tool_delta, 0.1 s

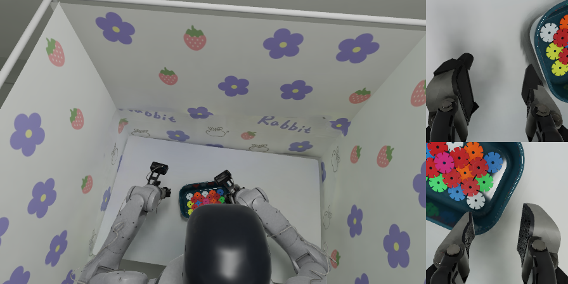R 90 1191 331, -25 89 38, 82 -1 57, 44. L -208 1181 347, 12 90 41, 97 -2 -25, 44. Camera 1337, 1 90 44, 100 -1 0

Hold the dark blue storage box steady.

R505474517504489489496 L488513511502489502498
